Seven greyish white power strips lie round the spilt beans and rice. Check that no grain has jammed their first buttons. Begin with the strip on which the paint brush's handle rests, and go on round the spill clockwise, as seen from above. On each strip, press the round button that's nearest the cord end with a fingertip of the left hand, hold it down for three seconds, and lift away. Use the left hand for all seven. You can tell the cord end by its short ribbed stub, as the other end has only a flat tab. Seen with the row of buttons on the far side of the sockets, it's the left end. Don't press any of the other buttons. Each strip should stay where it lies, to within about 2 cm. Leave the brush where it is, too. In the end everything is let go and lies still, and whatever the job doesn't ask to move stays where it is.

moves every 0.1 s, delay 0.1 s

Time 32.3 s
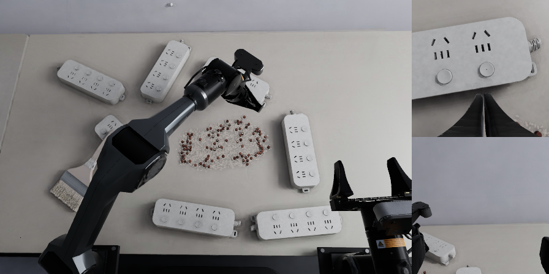C568 R574659298490502599599511510100 L520706364526591532578500437000

L505476504504500496500
L505476504504500496500
L505480504503500497500
L503487502
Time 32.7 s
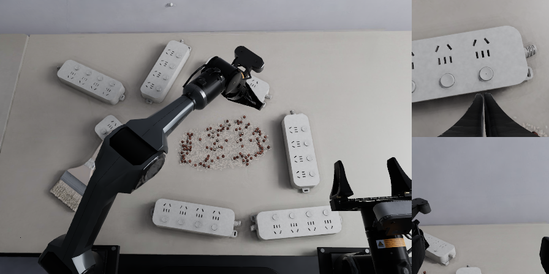C568 R574659298490502599599511510100 L521701366529589535578500437000

L502494501
L502497499
L501498499
hold
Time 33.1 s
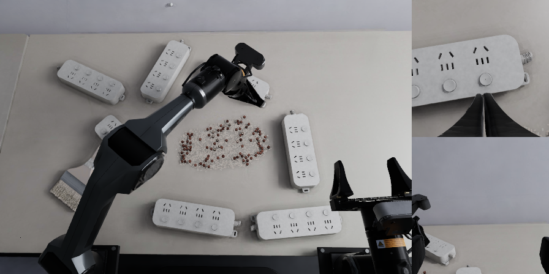C568 R574659298490502599599511510100 L522700366529589536578500437000

hold
hold
L505507505
L509513511
L508514509
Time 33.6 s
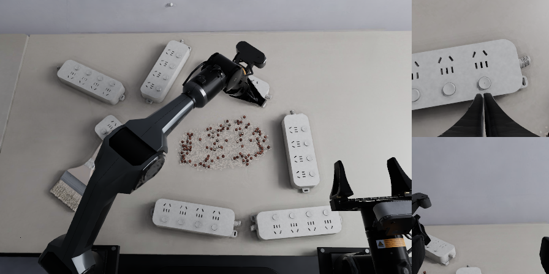C568 R574659298490502599599511510100 L524699368531588537578499437000

L505521505
L504523504
L503518503
L501518501
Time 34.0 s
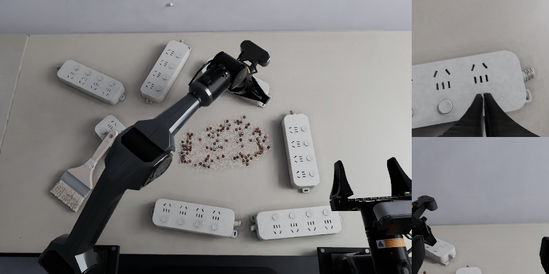C568 R574659298490502599599511510100 L525704370530588536578499437000

L500517500
L500515500
L500515501
L501514501
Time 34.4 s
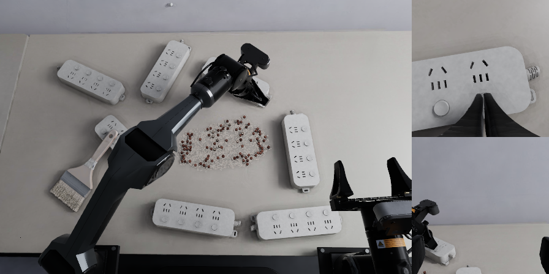C568 R574659298490502599599511510100 L525707370529589535578499437000

L501513501
L500514501
L500516500
L499517499499500501500
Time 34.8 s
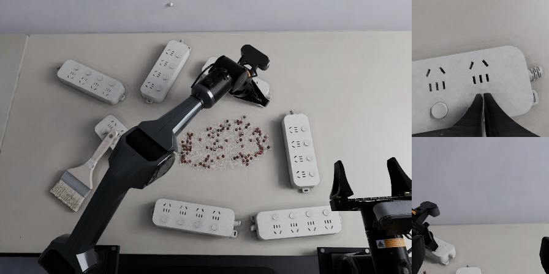C568 R574659298490502599599511510100 L525708370530589536578499437000

L499514499
L499512499
L499512499
L499512499
L499511499
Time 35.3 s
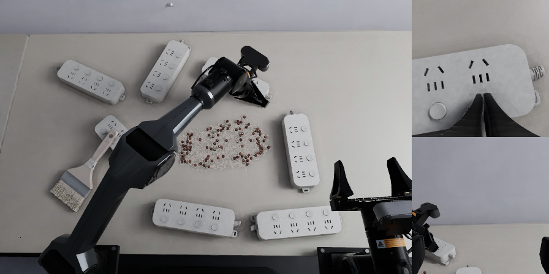C568 R574659298490502599599511510100 L526709370530589536578499437000

L499509499
L499509499
L498509498
L498508498
L498509498
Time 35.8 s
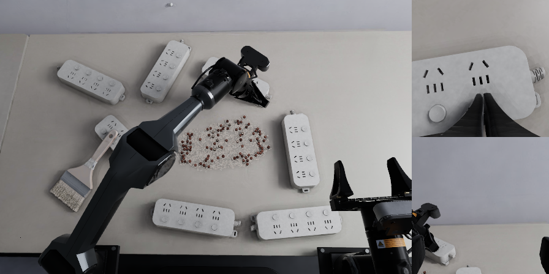C568 R574659298490502599599511510100 L526709370530588536578499437000

L498508498
L498508498
L498508498
L498508498
L498507498
L498507498
L498507498
L498507498
L498507498
L498507498
L498508498
L498507498
L498507498
L498507498
L498507498
L498508498
L498507498
L498507498
L498508498
L498507498
L498507498
L498507498
L498507498
L498508498
L498507498
L498495498
L498482498
L506470490499502501500
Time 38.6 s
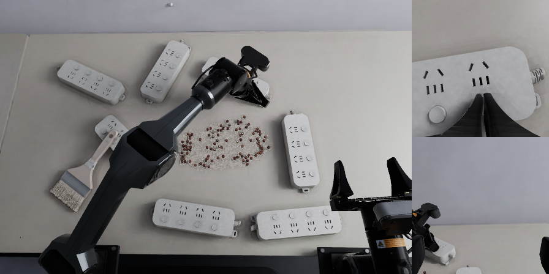C568 R574659298490502599599511510100 L526709370530588536578499437000

L515457482501504500500
L524457475503506498500
L530456472505507496500
L531460471506508495500
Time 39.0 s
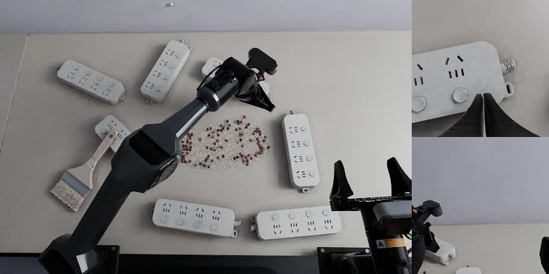C568 R574659298490502599599511510100 L533703360531590532573499431000

L522468483506505495500
L521474483506505494500
L523476480506506494500
L527476474506507494500
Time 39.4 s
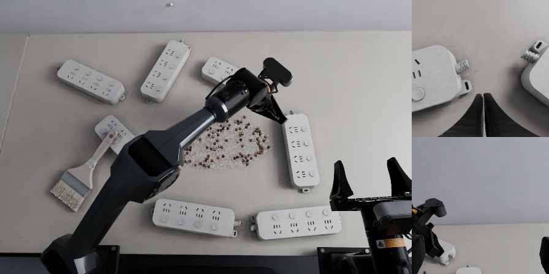C568 R574659298490502599599511510100 L538701353534588532569499427000

L523475480506505494500
L522477480506505494500
L520480481505505493500
L520481481505505493500
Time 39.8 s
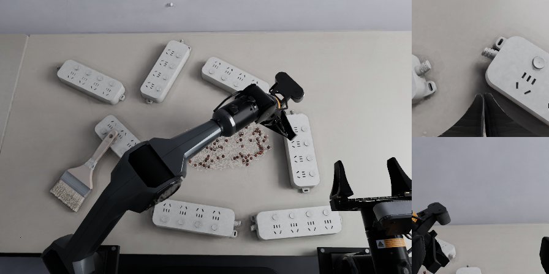C568 R574659298490502599599511510100 L545702344539587531563499422000

L519481483505505494500
L517479487505504494500
L514479490504503494500
L511479493504502494500
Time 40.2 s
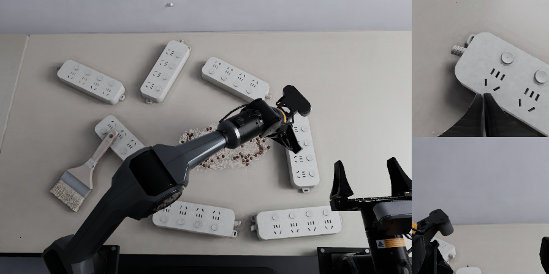C568 R574659298490502599599511510100 L549703337542586530559499419000

L510479496504502495500
L509479496504502495500
L509479496504502495500
L509480496504502495500
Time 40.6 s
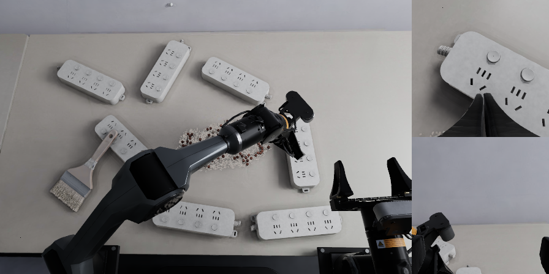C568 R574659298490502599599511510100 L550704334544585530557499418000

L509480497504502495500
L508479500503501495500
L507477502503501496500
L506477503503500496500
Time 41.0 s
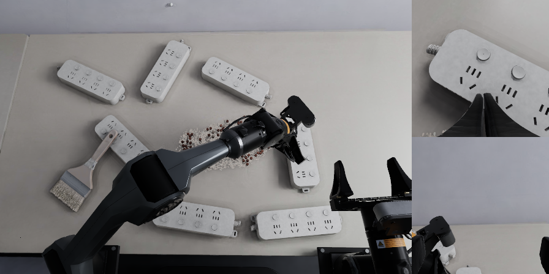C568 R574659298490502599599511510100 L551705333545584530556499417000

L505476504503500496500
L505477504503500496500
L505477504503500496500
L505479504503500496500
L503485503502500497500
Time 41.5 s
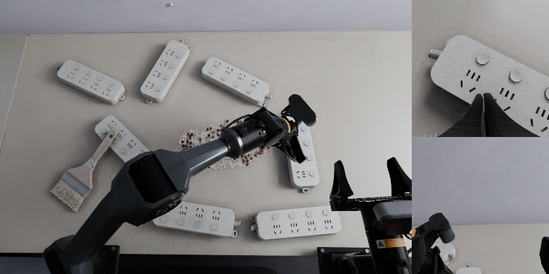C568 R574659298490502599599511510100 L552700333547583531556499417000

L502492502
L501498501
hold
hold
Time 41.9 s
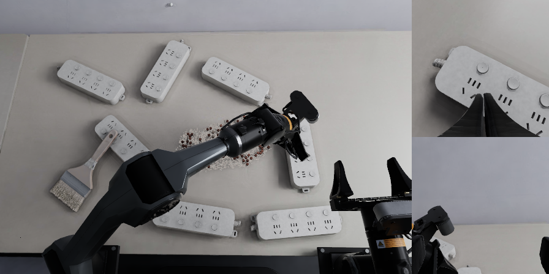C568 R574659298490502599599511510100 L553699333548582532556499417000

hold
L508506506
L517510512
L519516514
L515523511498500503500
L509526507498500504500
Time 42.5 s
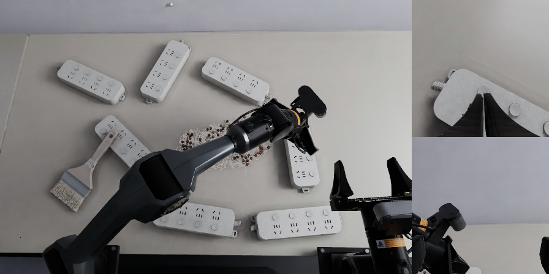C568 R574659298490502599599511510100 L560700338551580533556499417000

L505525505498500504500
L501519502498500503500
L499517501498500503500
L498516500498500503500
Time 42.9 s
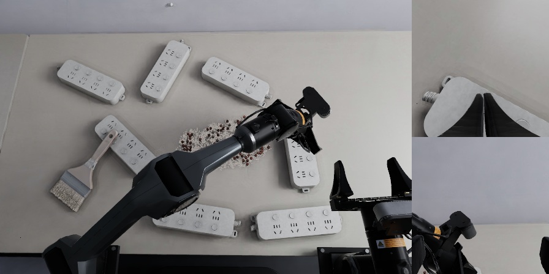C568 R574659298490502599599511510100 L563705340550580533556499417000

L498514500
L496515499498500503500
L496515499
L496515499
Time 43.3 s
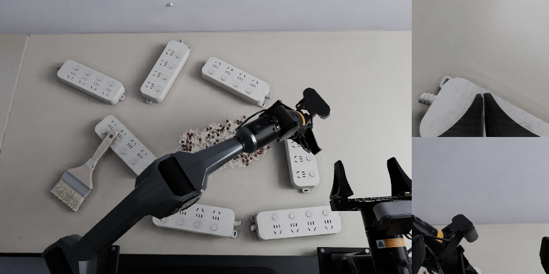C568 R574659298490502599599511510100 L563707340549581532556499417000

L495516498
L495517498
L496515499
L496512499
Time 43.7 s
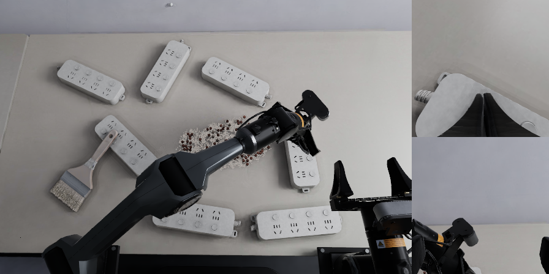C568 R574659298490502599599511510100 L563709340549581532556499417000

L495512498498500503500
L495512498498500503500
L495512498498500503500
L495512498498500503500
L495511498498500503500
L495511498498500503500
L496510498498500502500
L496509498
L496509499
L496509499
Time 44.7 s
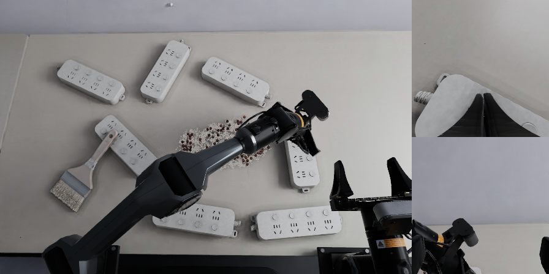C568 R574659298490502599599511510100 L563709340549581532556499417000

L497508498
L497507498
L498507499
L498506499
L498506499
L498506499
L498506499
L498506498
L498506498
L498506498
L498506498
L498506499
L498506499
L498506499
L498506499
L498506499
L498506499
L498506498
L498506498
L498506499
L498506499
L498506498
L498506499
L498506499
L498494499
L498481498
L496471486498501504500
L496461475497503505500
L496459465497505505500
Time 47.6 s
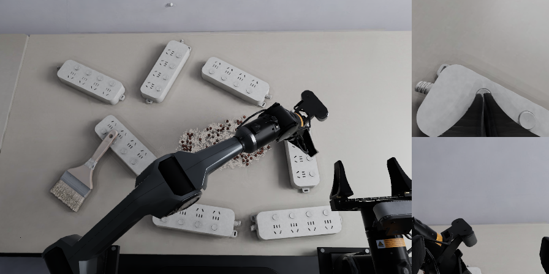C568 R574659298490502599599511510100 L558709334541588525554499416000

L500457460498506504500
L503456461500506502500
L501460461500506502500
L498464462500506502500
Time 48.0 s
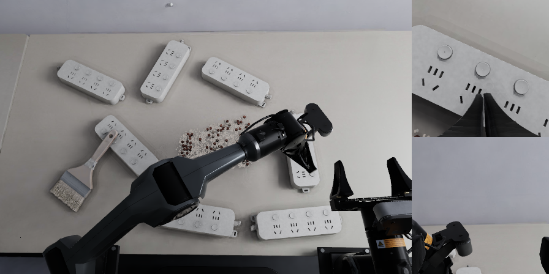C568 R574659298490502599599511510100 L556705322534593517549499413000

L497467463500505502500
L496470463500506502500
L494472463500506503500
L494473464500506503500
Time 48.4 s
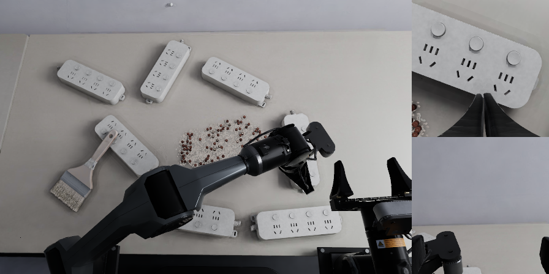C568 R574659298490502599599511510100 L551703308525596510543498410000

L492475464500506503500
L491477464500506503500
L491479465500506503500
L491481467500506503500
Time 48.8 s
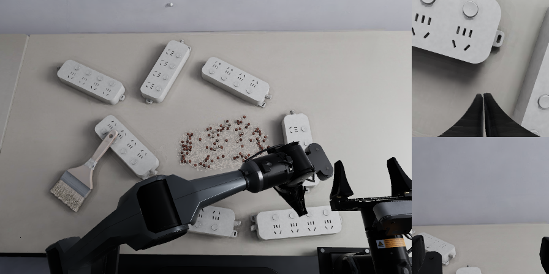C568 R574659298490502599599511510100 L545703295514599504536498407000

L491482472500505502500
L493482476501505501500
L496482482501504500500
L500481486502503498500
